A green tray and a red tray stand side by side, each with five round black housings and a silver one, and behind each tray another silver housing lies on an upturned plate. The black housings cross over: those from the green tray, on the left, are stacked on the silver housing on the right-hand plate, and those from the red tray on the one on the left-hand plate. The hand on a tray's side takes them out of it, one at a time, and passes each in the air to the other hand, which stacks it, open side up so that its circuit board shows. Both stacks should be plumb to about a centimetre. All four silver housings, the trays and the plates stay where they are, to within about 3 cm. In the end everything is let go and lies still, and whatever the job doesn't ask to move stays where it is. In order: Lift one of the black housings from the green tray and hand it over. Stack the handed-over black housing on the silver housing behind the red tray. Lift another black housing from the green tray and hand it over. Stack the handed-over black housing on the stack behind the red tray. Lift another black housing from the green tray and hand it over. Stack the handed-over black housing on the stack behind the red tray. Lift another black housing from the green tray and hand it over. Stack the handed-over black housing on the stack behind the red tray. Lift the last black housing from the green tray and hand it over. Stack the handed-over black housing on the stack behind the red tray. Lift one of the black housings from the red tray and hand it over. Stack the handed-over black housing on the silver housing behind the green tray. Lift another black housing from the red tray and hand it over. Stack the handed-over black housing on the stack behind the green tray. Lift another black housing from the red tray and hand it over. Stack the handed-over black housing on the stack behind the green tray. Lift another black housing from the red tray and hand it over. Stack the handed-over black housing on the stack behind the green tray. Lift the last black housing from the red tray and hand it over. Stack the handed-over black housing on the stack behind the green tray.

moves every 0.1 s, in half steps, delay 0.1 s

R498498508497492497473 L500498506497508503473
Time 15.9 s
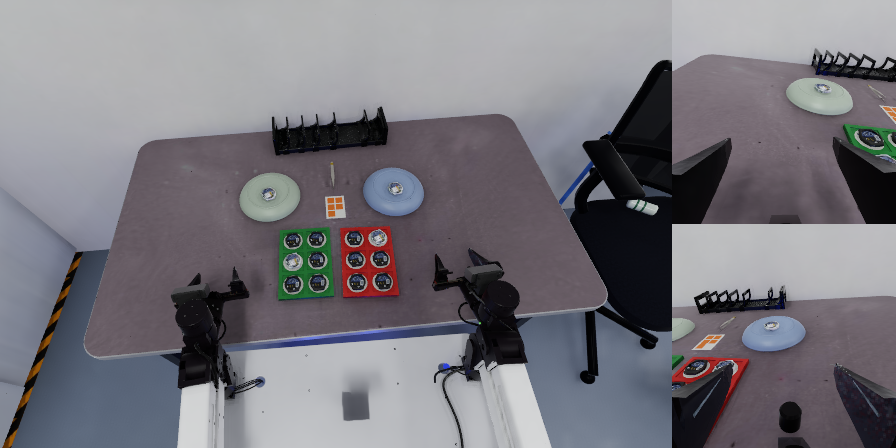C556 R568694363477517596597512521088 L422699351489524596598489514088

R495496515496484492473 L500496513494518504473
R483484526497470489484 L510486526495532509485
R474476536499462485500 L517478537496542513500
R458476545499460483500 L527478547497544516500
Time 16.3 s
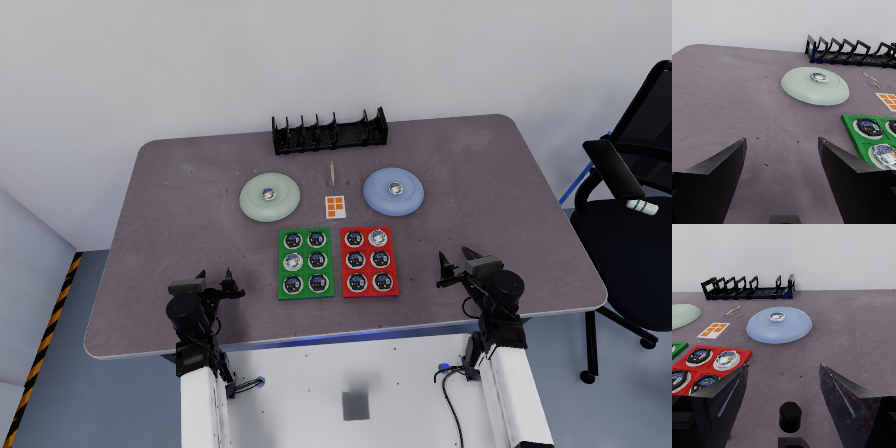C556 R567695367465526590594509534061 L422700354502533594600491501062

R447482548501460484500 L532480552499544516500
R442490544499460483500 L536486552497544516500
R438494541497462482500 L541490549495544515500
R436500536497462482500 L545498544495544515500
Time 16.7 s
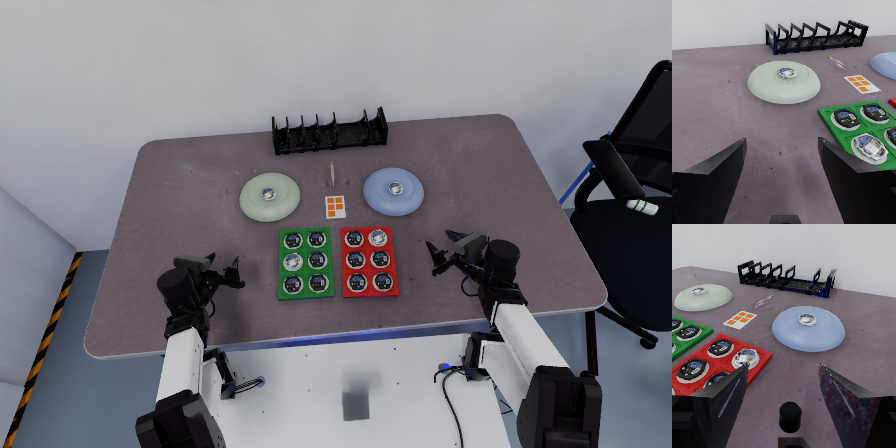C556 R556693375447533578583501556061 L428698364524539589597498475062

R435506532495462484500 L546504540493542515500
R433508527493462483500 L547508538493542515500
R431510524493462483500 L548512534491542514500
R432514522491462482500 L551516531489542513500
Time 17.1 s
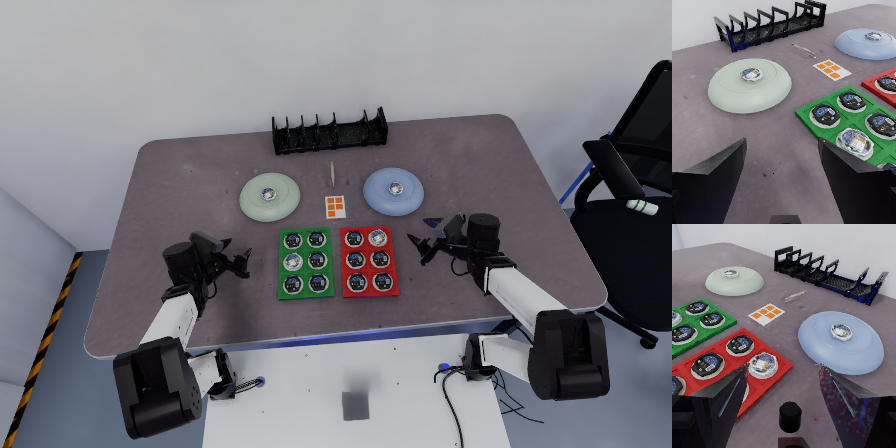C556 R544694382434543562567496574061 L436700372542547578587503451062

R433518520490462484500 L552516529488542511500
R432518516488460484500 L551520525488544511500
R431520513488460484500 L551522523488544511500
R431520511488460484500 L552522521488544511500
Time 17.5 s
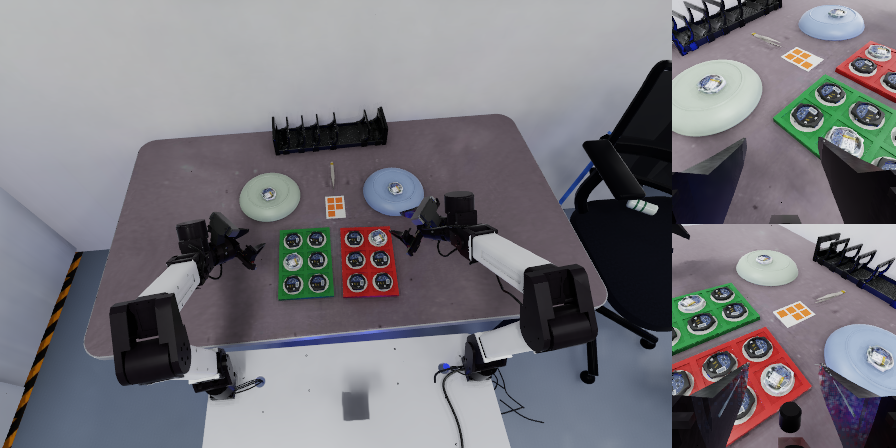C556 R531697386427553543547494588061 L444703379556556561571505430062

R432524510488462484500 L553522519488542511500
R432524508488462484500 L553526517488542511500
R431524505488460484500 L552528515486544510500
R436522503488464486500 L549528512487540508500
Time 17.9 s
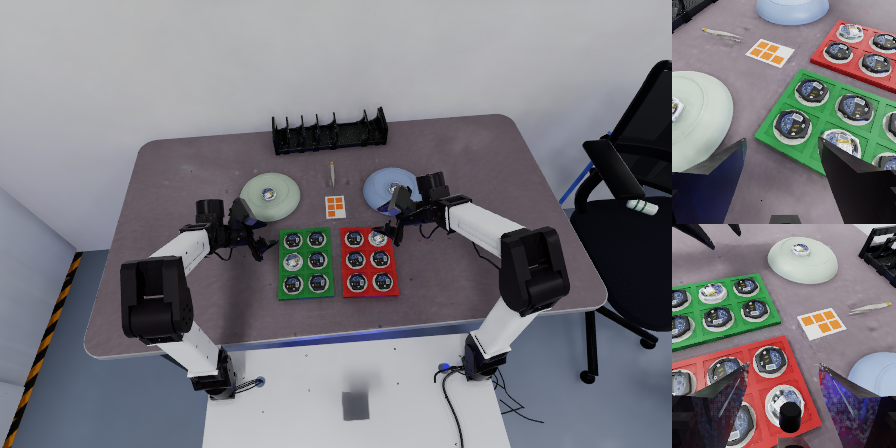C556 R518700390426563522524495597061 L453707385564565541551504414062

R444522497487468487500 L544526508487536506500
R458520495489474490500 L535522503490528505500
R465518493492482493500 L523522499492520504500
R469516492493486496500 L516524497493514502500
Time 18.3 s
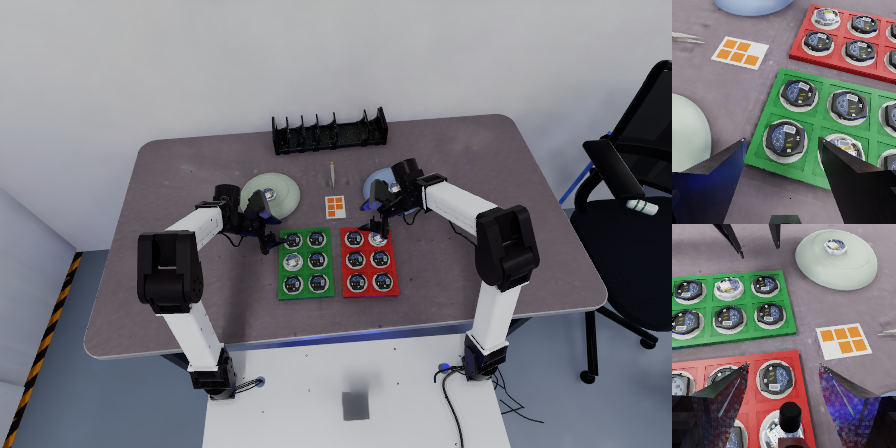C556 R510703391428569508508498600061 L460710388567570526535501406062

R472514495493490496500 L511524497494512500500
R478514495493492496500 L509520497496510501500
R483514494495494496500 L509516497496508501500
R483514494497496497500 L508516494496506499500
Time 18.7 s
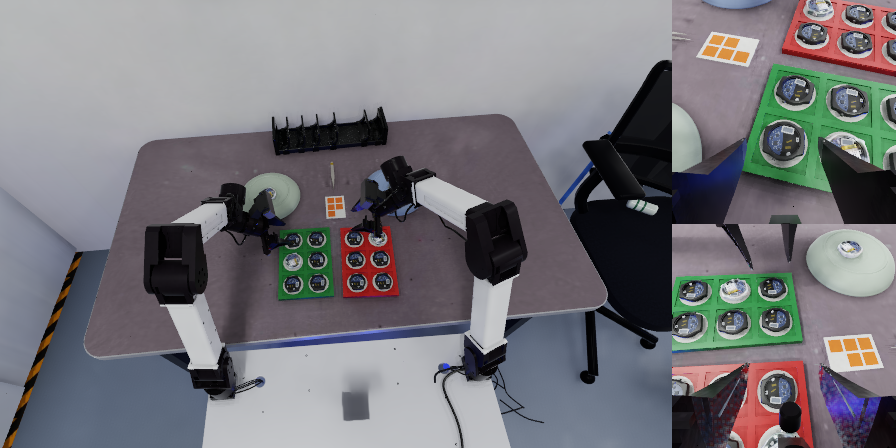C556 R506704391429570503503499600061 L461713388567571521530500405062

R482512496 L506518496
R482512498 L504518495
R485512500 L504514495
R490510499 L504510495
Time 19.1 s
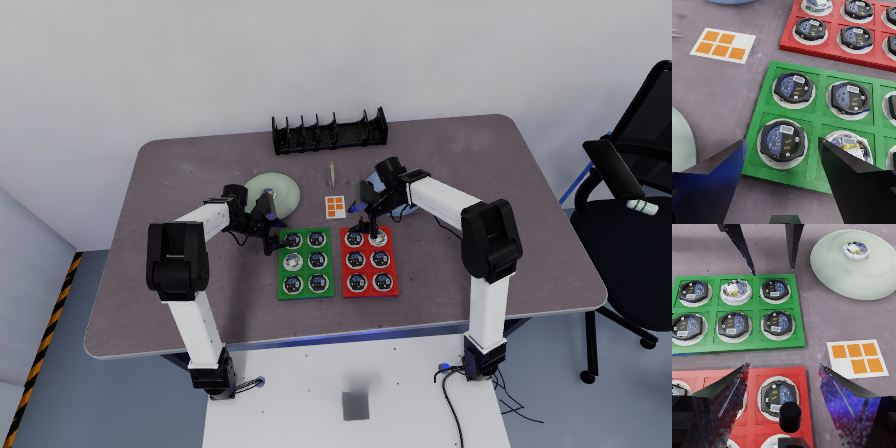C556 R503705391430571502502499600061 L461716388567571520529499404062

R494506498 L503508497
R497506497 L503506497
R497508497 L504506495
R497508497 L504506495
R497506497 L503504497
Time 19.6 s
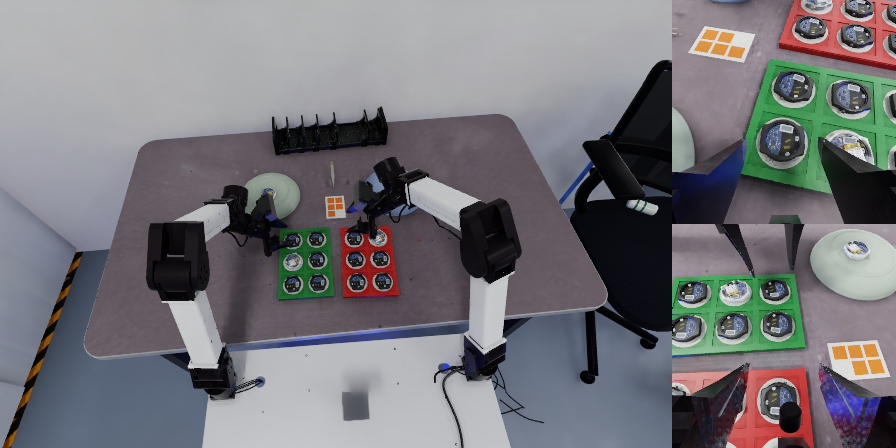C556 R503705391430571502502499600061 L461716388567571520529499404062

L503502497
L503500497
hold
hold
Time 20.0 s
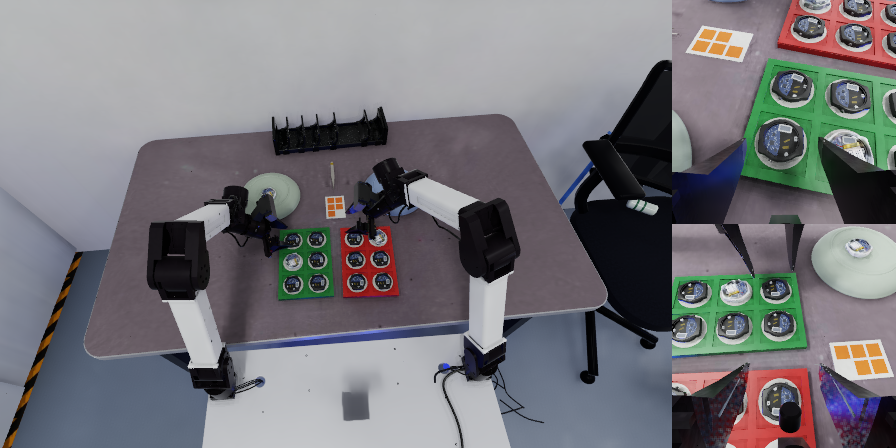C556 R503706390430571502502500600061 L461716388568571519529499404062

hold
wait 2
L501510503
L503518505
L504524506502502501500
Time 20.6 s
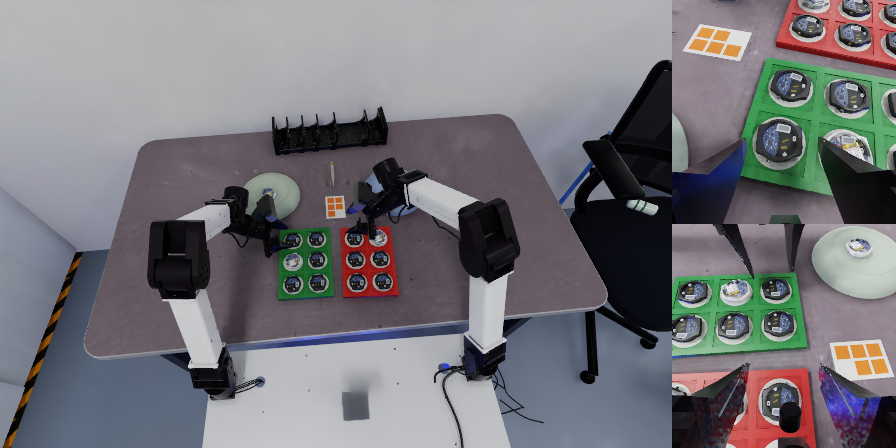C556 R503706390430571501502500600061 L462718388568571518528497404062

L504524506
L503518505502502501500
L501514504
L499508504
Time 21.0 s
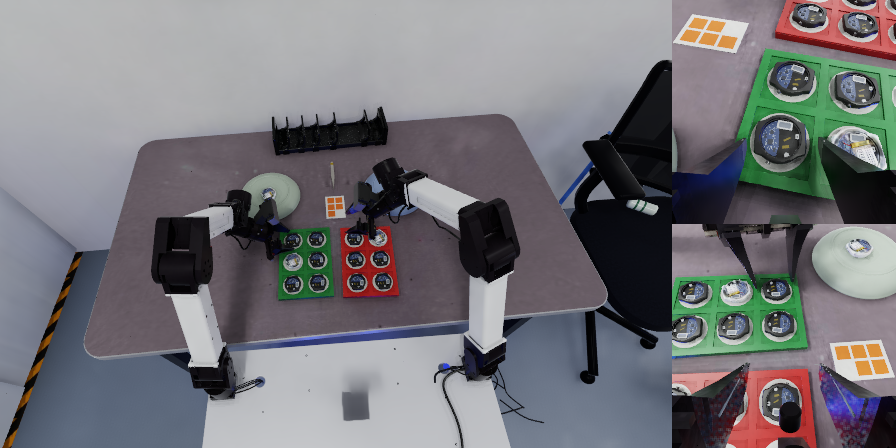C556 R503706390430571501502500600061 L462722388568571517527497404062

L499504504
L499502502502502501471
L499502502502502501471
L499500502500500500484
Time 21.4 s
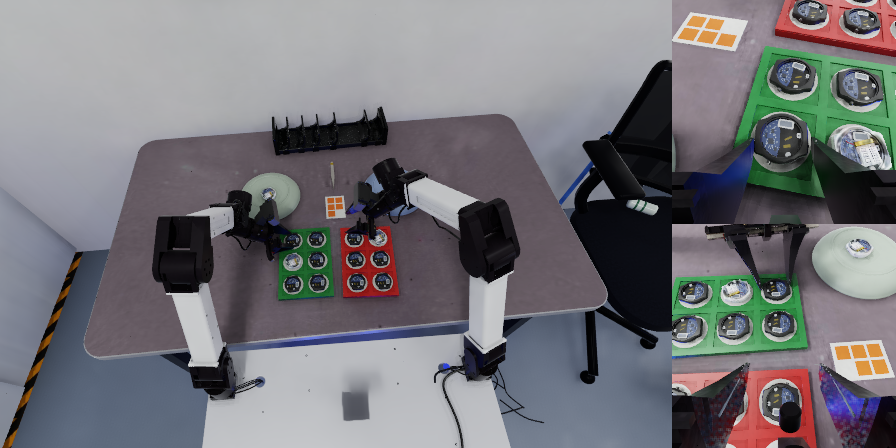C556 R503706390430571501502500600061 L462723388568571517526498404046

L499500502500500500488
L499500502500500500488
L500500500500500500488
L503486499500504500490
L506474500500510500490
L531456502500516500490
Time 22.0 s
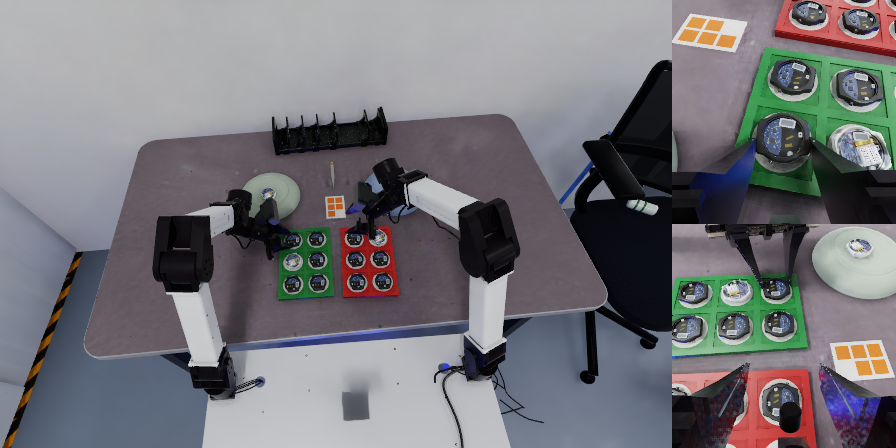C556 R503706390430571501502500600061 L462720389569571516524498403046

L554446503500520500490
L569454501500520500490
L570466499498516499490
L569476501496514501490
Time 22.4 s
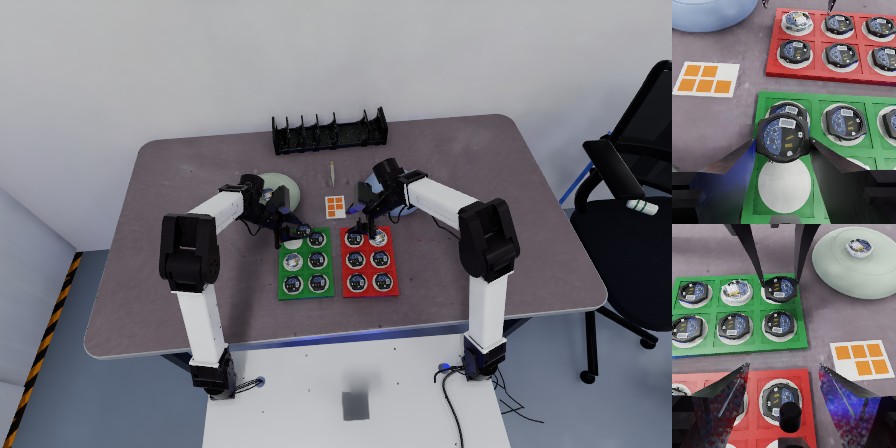C556 R503706390430571501502500600061 L474711390570570508512500401046

L546484502496508501490
L540490500497506501490
L539492502497506501490
L543492503499506502490
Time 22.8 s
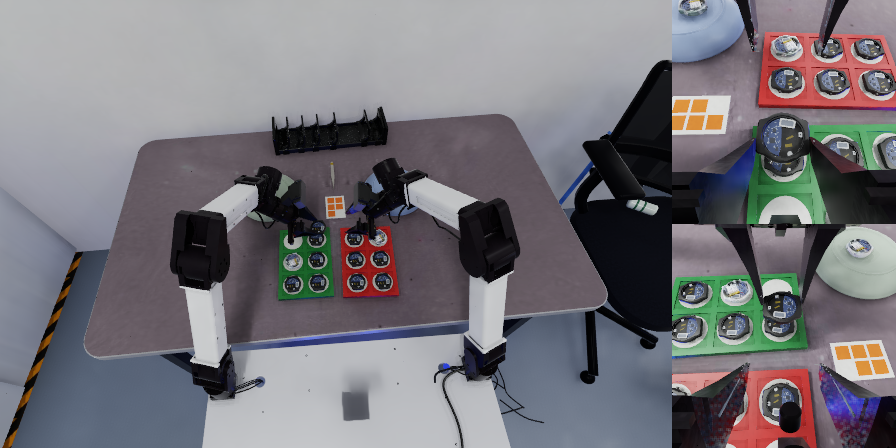C556 R503706390430571501502500600061 L484708391571570503506499400046

L535496503499504502490
L524498504499502504490
L511500504
L510502501499502502490
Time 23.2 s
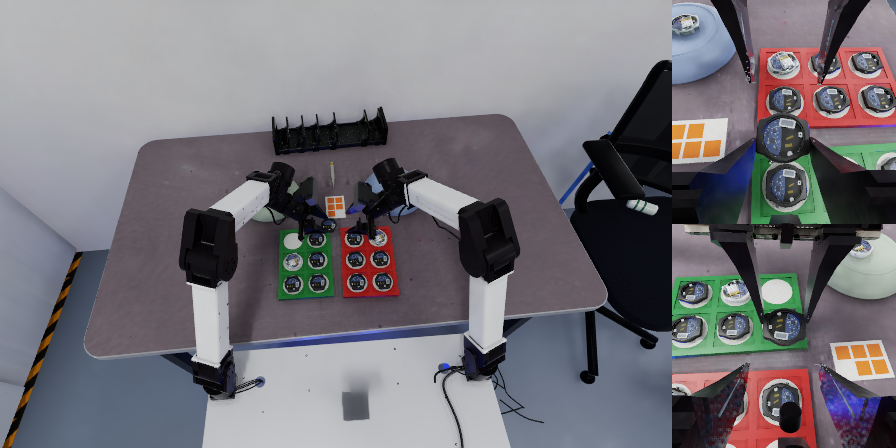C556 R503706390430571501502500600061 L490707391571570501502499400046

L510504501
L515502500
L516500503499502502490
L515500505
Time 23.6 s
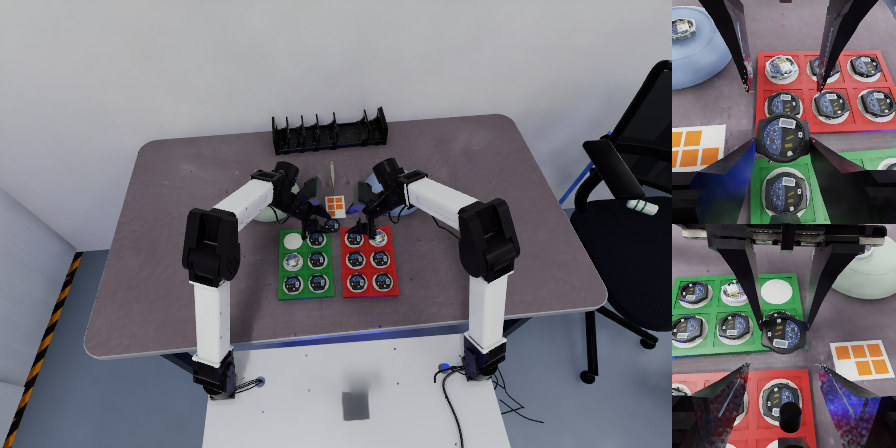C556 R503706390430571501502500600061 L492706392571570500501499400046

L512502502
L506502500
hold
L499504504
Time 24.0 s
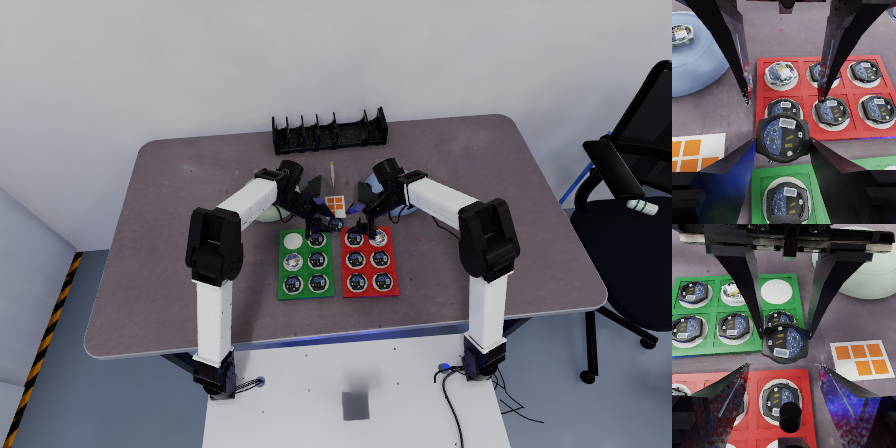C556 R503706390430571501502500600061 L494706391571570499500498400046

L499504504
L499504502
hold
hold
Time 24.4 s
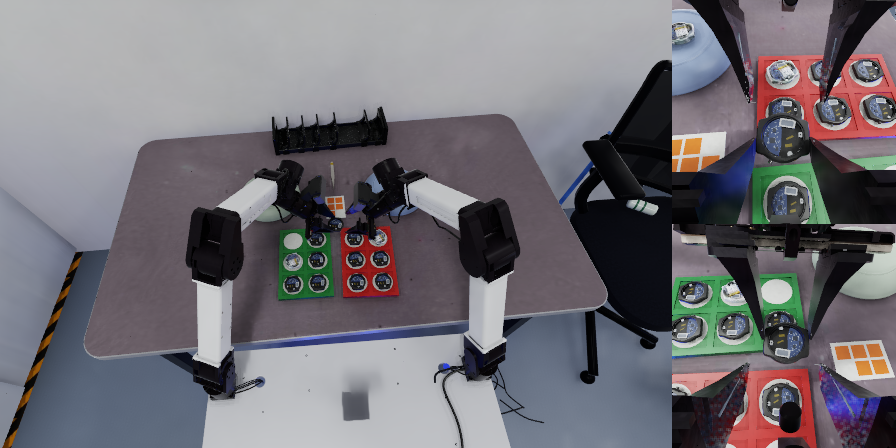C556 R503706390430571501502500600061 L494706392571571499501498400046

hold
hold
R493504502
R486508504499498502500
R477512505
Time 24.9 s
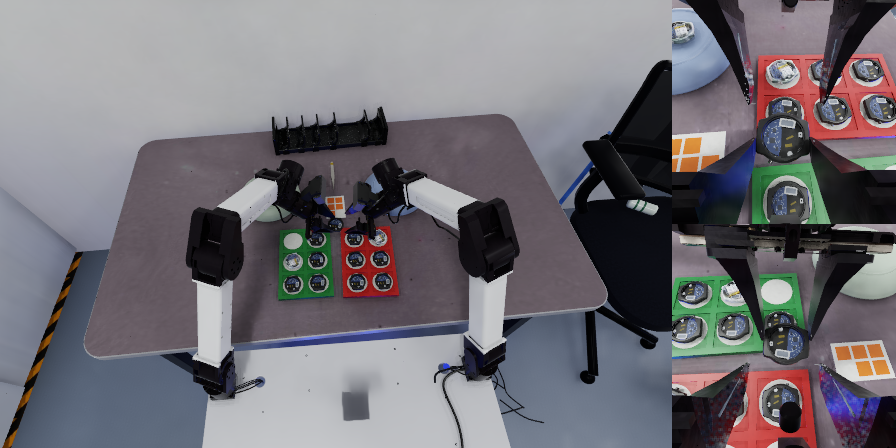C556 R502706390430571501502501600061 L494707392571571499501498400046

R473512506
R477508505500498500500
R486504504
R493504502500498500500
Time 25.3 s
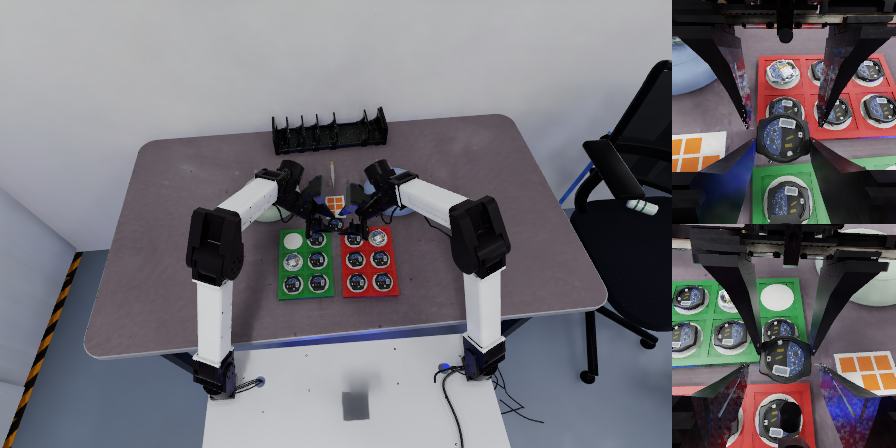C556 R497708391429571499500501600061 L494707392571571500501498400046

R496504501
R497502501500500500472
R497500501502500501472
R499500502502500501484
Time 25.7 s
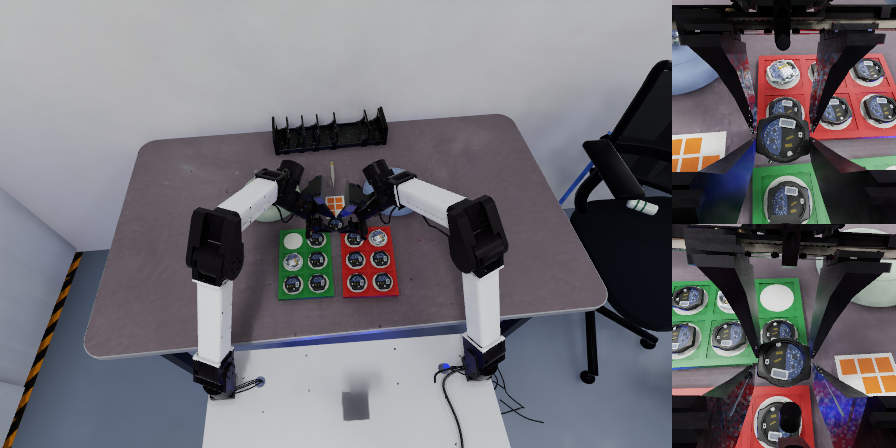C556 R497709391429571499500502600046 L494707392571571500501498400046

R497500501502500501488
R497500501502500501488
R499500502502500501488
L498500499500502500516
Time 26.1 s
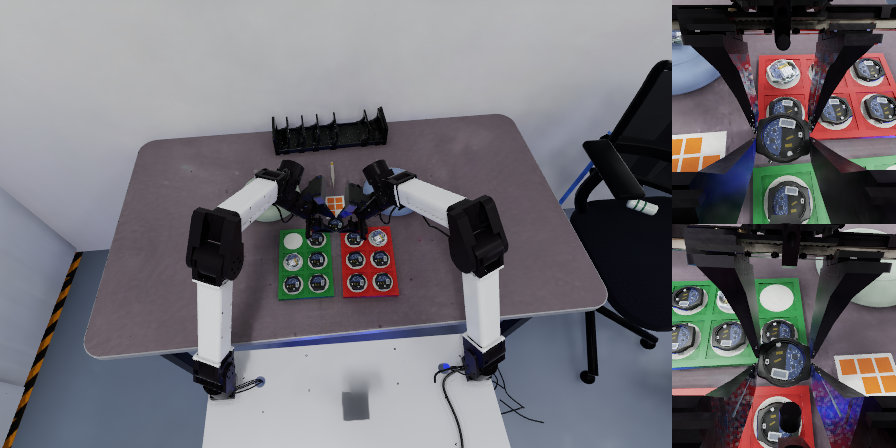C556 R497709391429571499500501600046 L494707392570571500501499400046

L498498499498502499516
R512498502500506500490 L489496496498500499511
R527500502498514499490 L479494493501496498500
R552498515500524500490 L467492479503494499500
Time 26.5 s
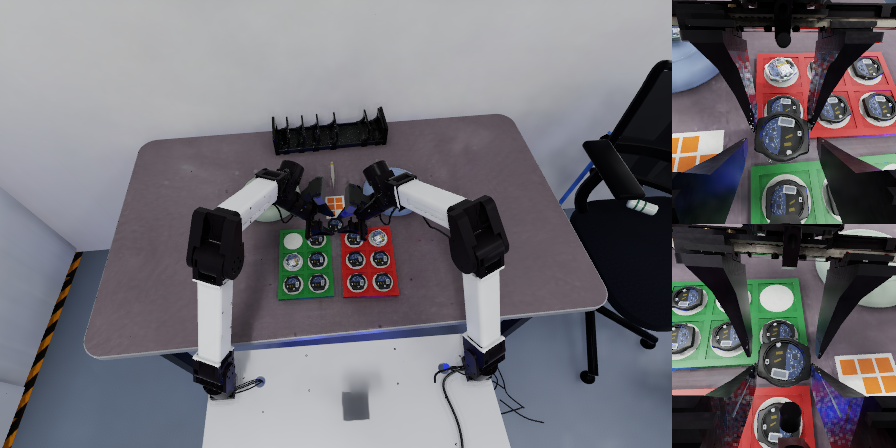C556 R498709391429570501503502600046 L492708390570571499501497400060

R571498527501530498490 L459488470503492499500
R551498525501520498490 L475490481503494499500
R549498524501518498490 L475494479503494499500
R560500523501518498490 L471498467503494499500
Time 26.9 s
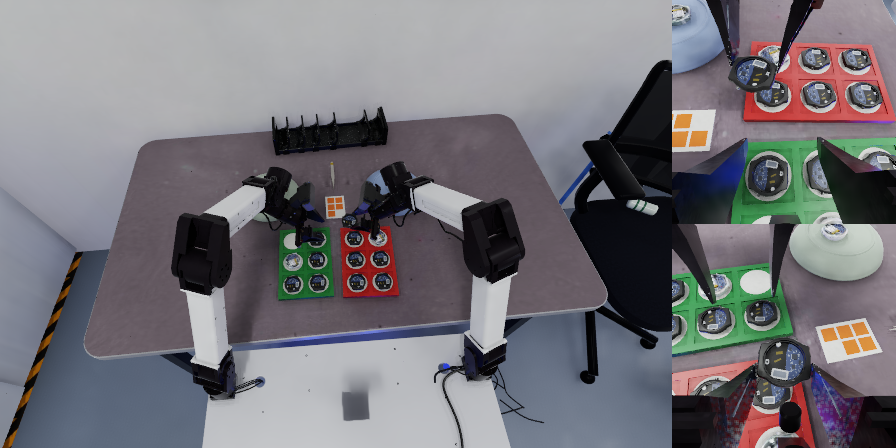C556 R508709394430570510516501599046 L486707385570571502506497400060

R574498532501522498490 L465494459503492499500
R573498534501522498490 L464496461504492499500
R573500534501522498490 L467498460504492499500
R573502534501522498490 L469498460503494499500
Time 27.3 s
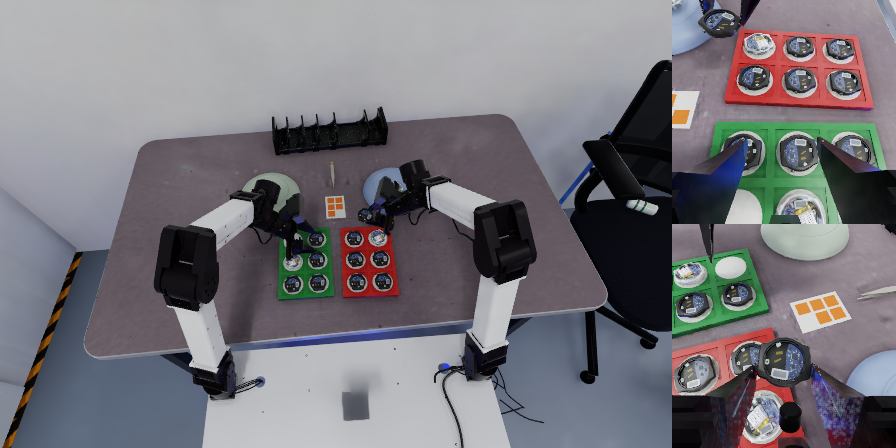C556 R521709400432571520529501596046 L479708376570571505510497401060

R573502534500522500490 L469500460503492499500
R572500536500522500490 L468502456504492499500
R571500535500520500490 L469500459504494499500
R568500537501520498490 L471502459504494499500
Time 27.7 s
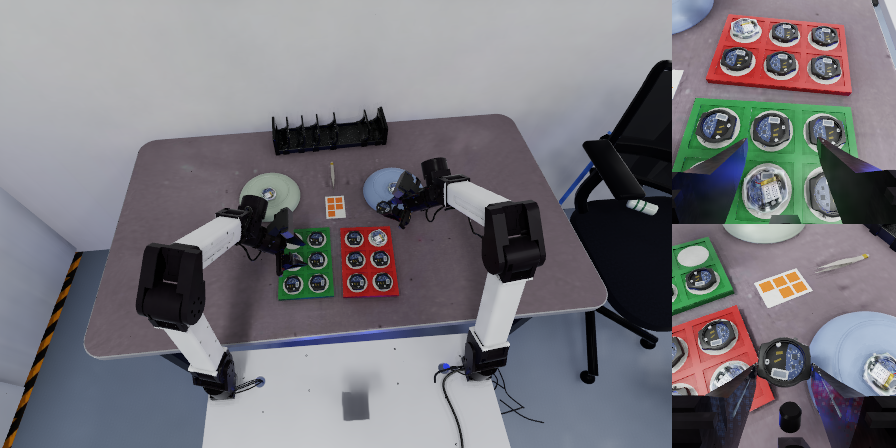C556 R535710407436571529542501591046 L473709366569571509515497401060

R567502540501522498490 L470504457503494499500
R565504540501520498490 L472506457503494499500
R544504527500514500490 L484500478
R535504522500512500490 L488502484
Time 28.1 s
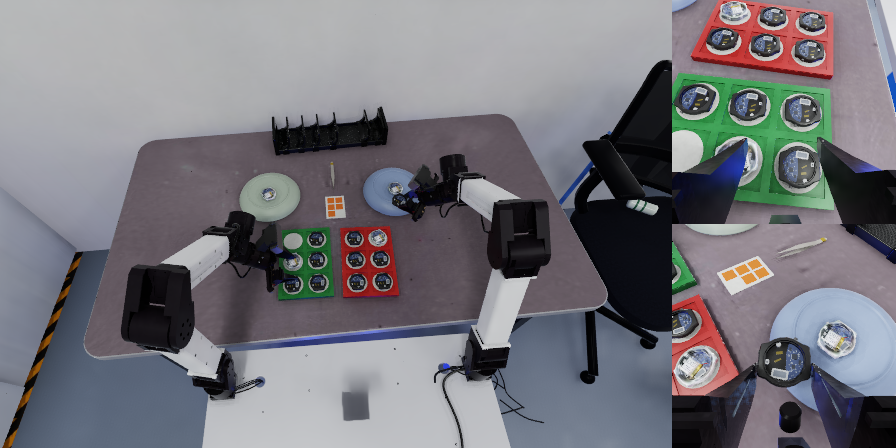C556 R545710413439571536552501585046 L468711358569572511519496402060

R534504524500512500490 L489506482
R538504527499512497490 L488508479504500499500
R532504523499512497490 L492504487
R526504517499510497490 L492502491505498497500
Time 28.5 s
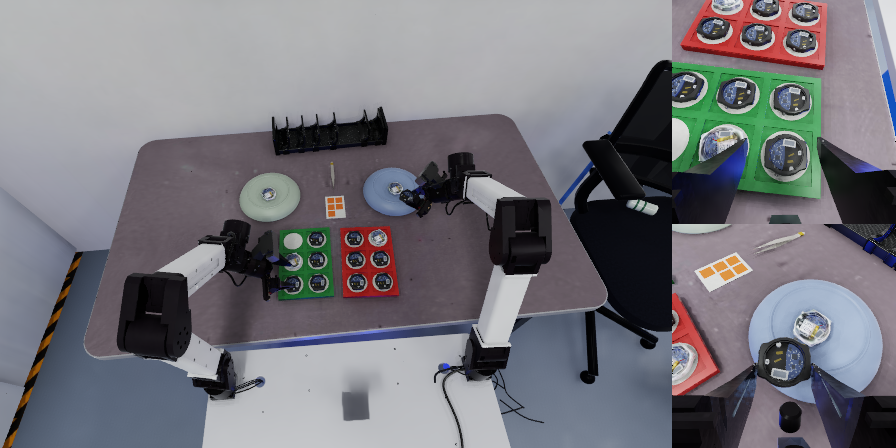C556 R550710417442571540557501582046 L466713354569572512520497402060

R519504512498508499490 L496500494
R515504513 L498500499
R512506514501506498490 L501504503
R513506517501506498490 L501508503
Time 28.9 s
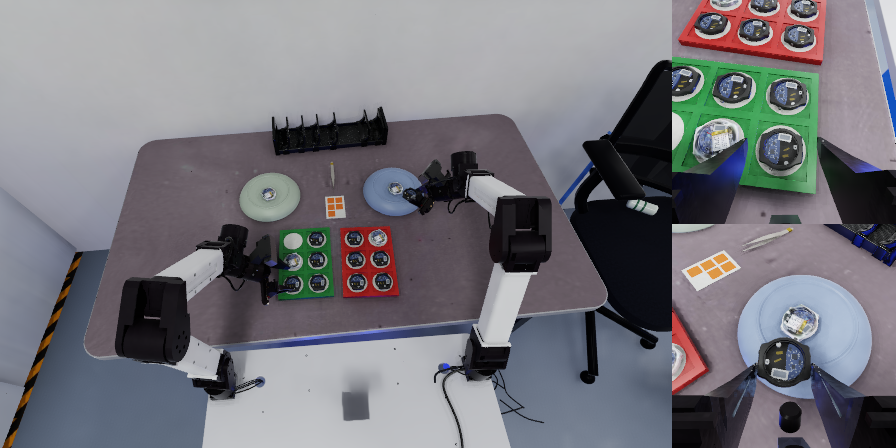C556 R552712419443571542560501580046 L465714353569571513521498402060

R513506519501506498490 L499508502
R513506517500506500490 L501508504
R511504512 L501502504
R508502507
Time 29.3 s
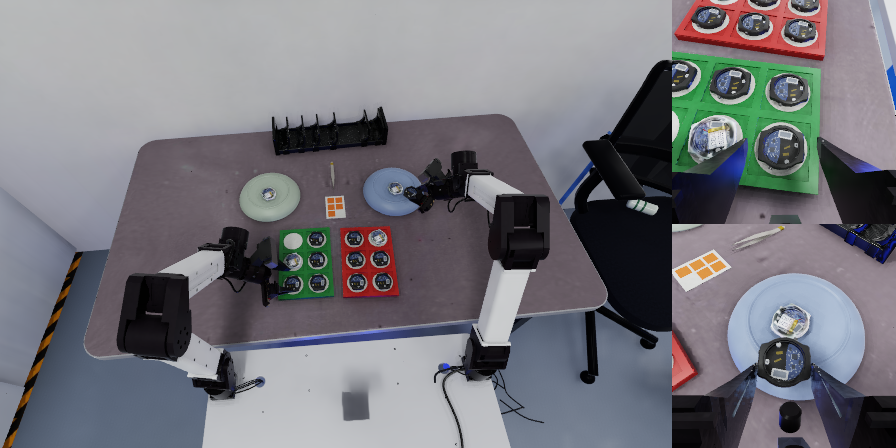C556 R554713422444571543562501579046 L465717354569571513521497402060

R505500504 L501496503
R506500502 L501494503
R506500502 L499494502
R506500502 L500496500
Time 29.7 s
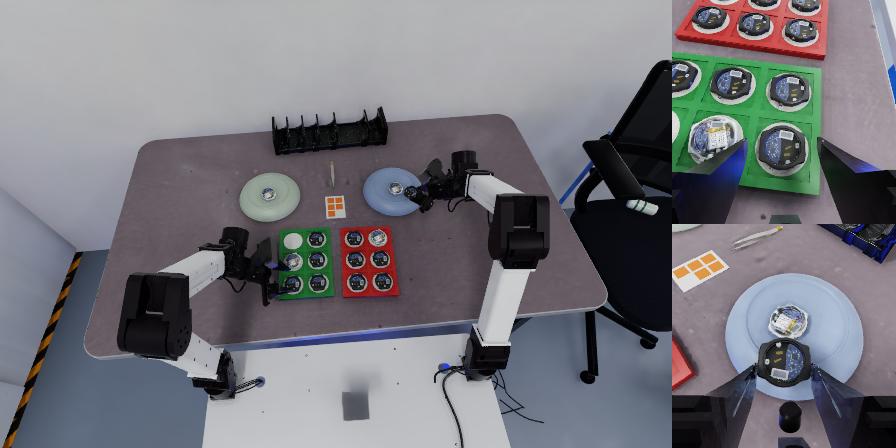C556 R554712422444571543562501579046 L465716354569571513521498402060

R506502502
R504502501
hold
hold
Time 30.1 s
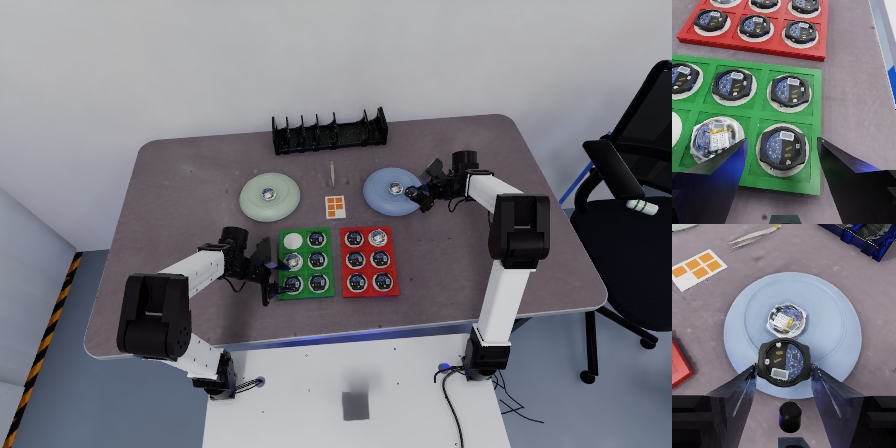C556 R554713422445571543562501578046 L465716354569571514521499402060

hold
R487500513 L498504499
R473500525 L498510499
R453504535 L496522499
R443508540 L496530501
R462506528 L497520503
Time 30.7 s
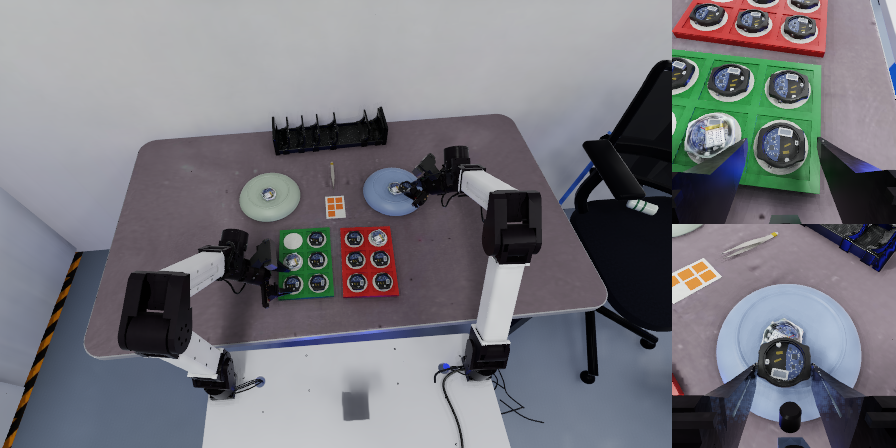C556 R547713429445571544562500578046 L465720353569571513521498402060

R476510515498502499490 L499512504
R486514512 L499512502
R485516508 L498512499
R488512505498500499490 L499508502
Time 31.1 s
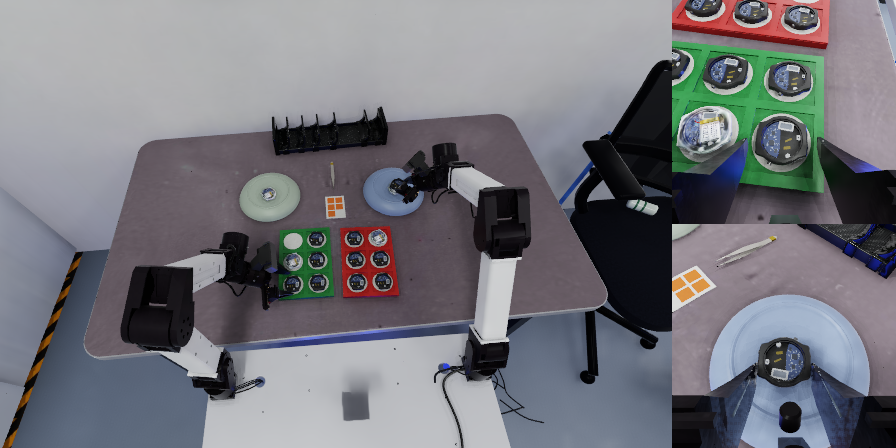C556 R544716431445572543563501578046 L465722353569571513521498402060

R494508504 L499506502
R496506501 L499504502
R496504499501500498516 L499502502500500500473
R496502499501498498516 L499502502500500500473
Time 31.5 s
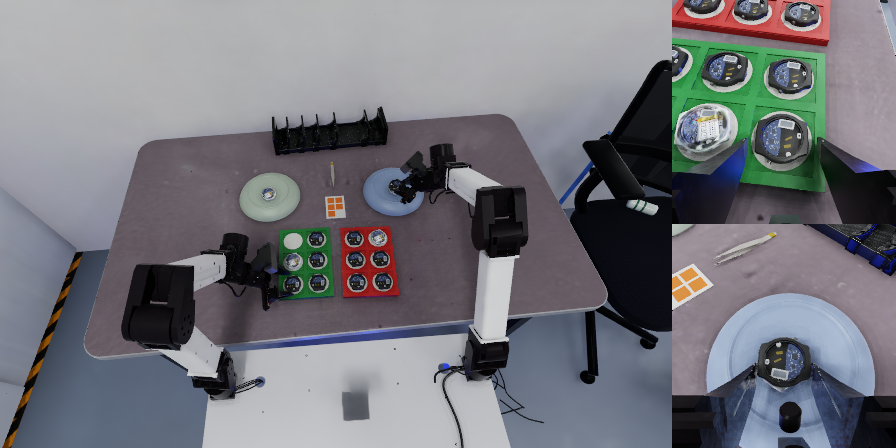C556 R544717432446572544563501577049 L464722353569571513521498402049

R496502499500498500511 L499502502500500500485
R497502497 L499500502500500500488
R497502497 L499500502500500500488
R497502497 L500500500500500500488
R497502497
R501492490500492500500 L501492503500502500490
R506484483500484500500 L503482503500504500490
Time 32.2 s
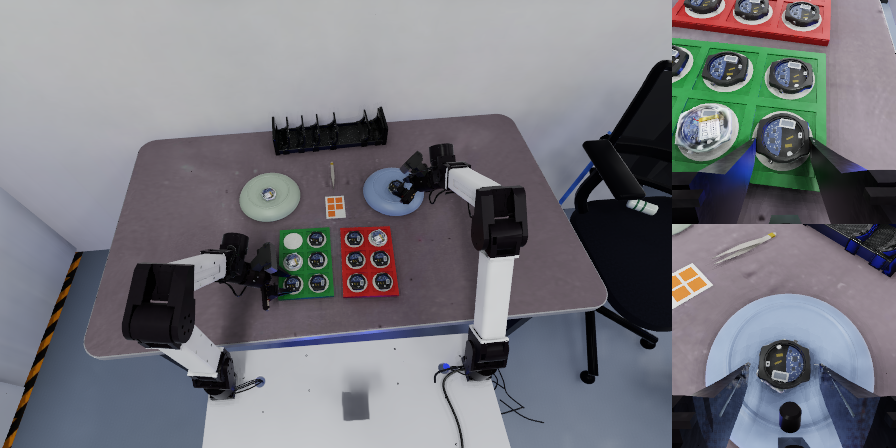C556 R543717432445572543562501579060 L464722354570571513520498402046

R502470463500476500500 L513470517500508500490
R494454448502470501500 L523462526500510500490
R474456437501470503500 L531466535497508501490
R463470433499472502500 L535474536496508501490
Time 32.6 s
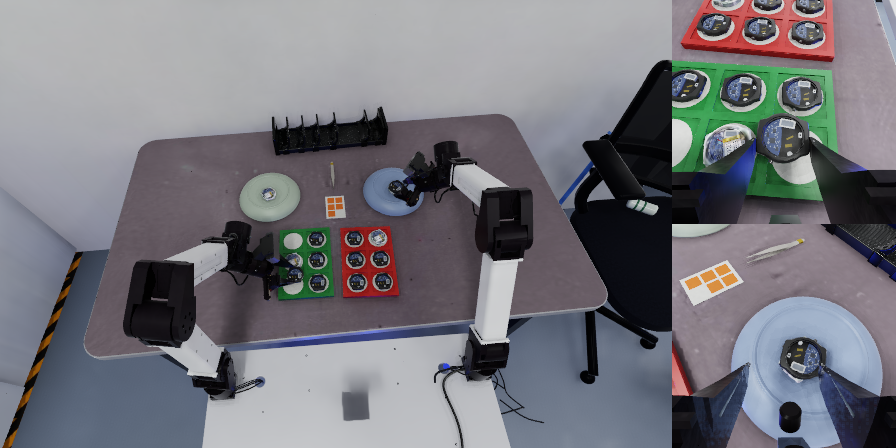C556 R542710423439572534548501587060 L468715360570570511515500401046

R457478438500476500500 L531480535496506501490
R452480440500476500500 L530484537
R449482444499476502500 L531486541495504503490
R451484444499478502500 L531488541497504503490
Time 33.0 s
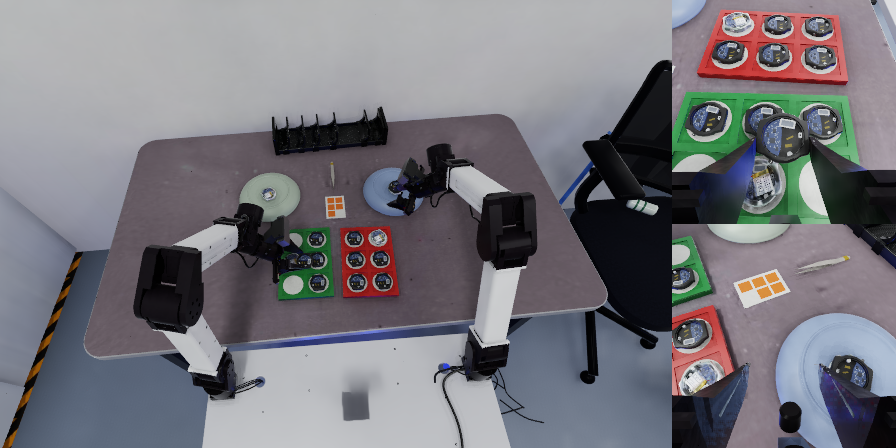C556 R533707412434572523534501594060 L475711369571570507511500401046

R450486446499478502500 L531490540497504503490
R446486447502476501500 L533492540497504503490
R447488449500478500500 L531494540497504503490
R444490451499478502500 L531494541497504503490
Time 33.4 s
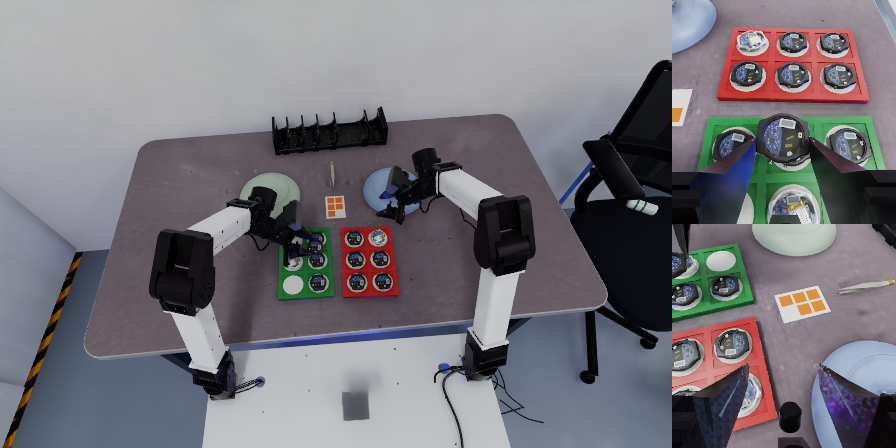C556 R523706402431572513520501598060 L481709377571570505507500400046

R443492450499478502500 L535494543495506503490
R444494452499478502500 L533496540495504503490
R451496463499484502500 L528498530495504503490
R460496474500490500500 L524500524
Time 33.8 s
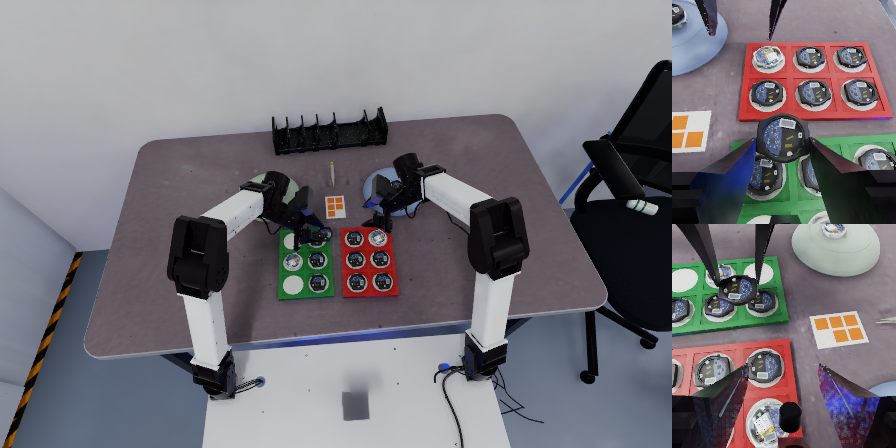C556 R512705394430571504506501600060 L488707386571570502503500400046

R466498483500494500500 L519502519497502501490
R472500489500496500500 L516502516
R479502493 L513502513497502503490
R488500498 L506504506
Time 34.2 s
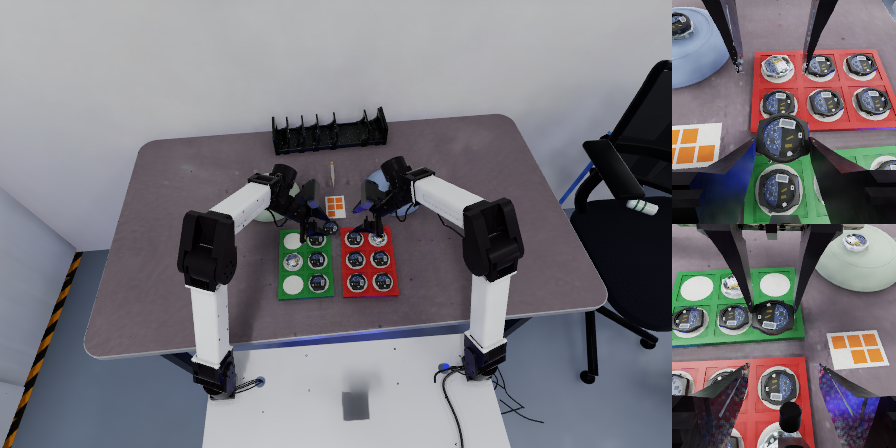C556 R506705391429571501502501600060 L491706390571570501502500400046

R491500501 L506506502
R491504501 L507506504
R487504502 L511506506
R484504503 L511506506497502501490
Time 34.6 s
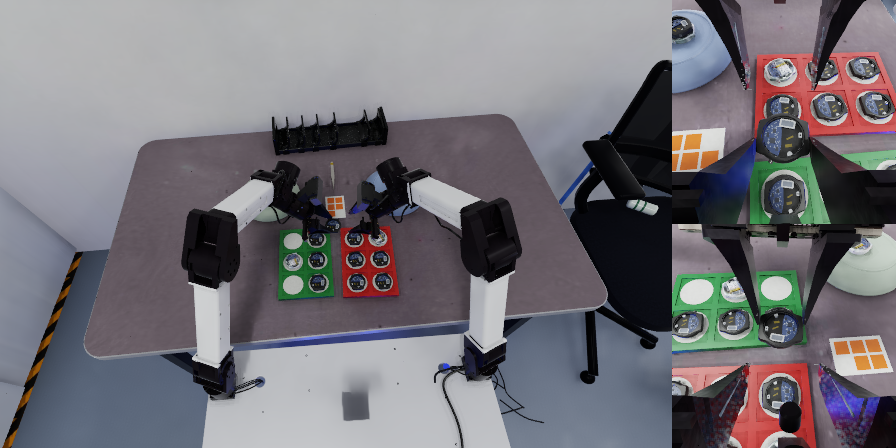C556 R504706390429571501502501600060 L492706391571570500501499400046

R486502504 L508506507
R491500503 L506504502
R496500505 L504504499
R501500504 L503504497
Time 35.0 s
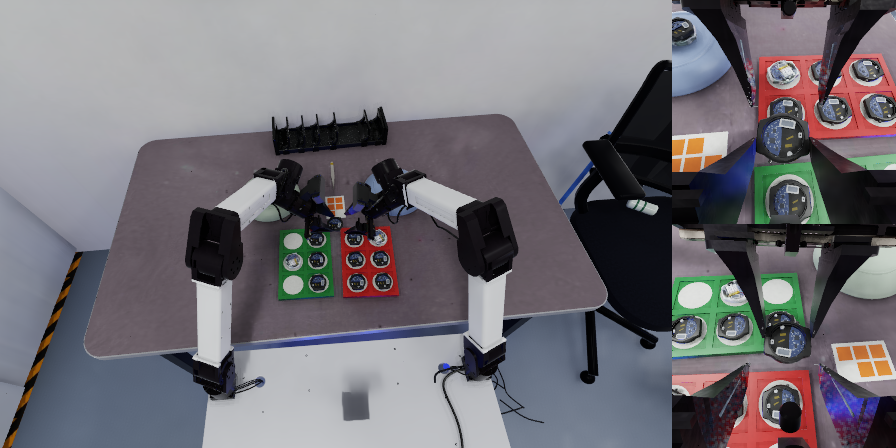C556 R502707390429571501502501600060 L493706392571570499500499400046

R501498504 L501504498
R501498503 L501506498
L501506498
L501504498
hold
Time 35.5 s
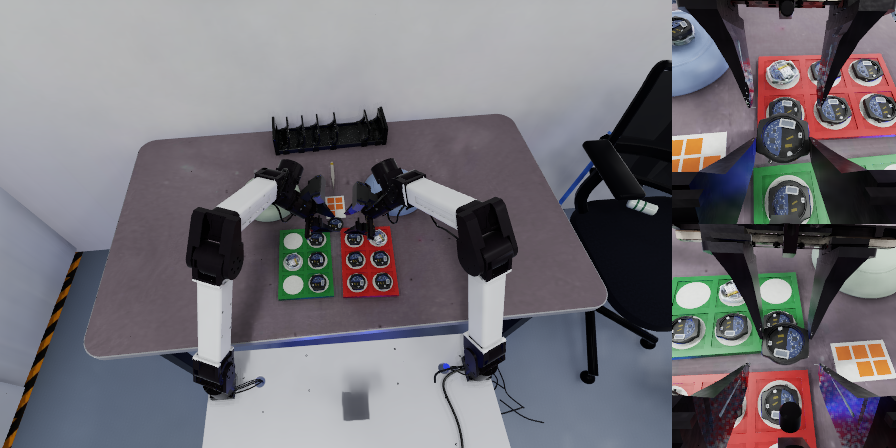C556 R502707391430571501503501600060 L494706392571570499500498400046

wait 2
R493500502
R487504502
R479508501502498501500
R477514501
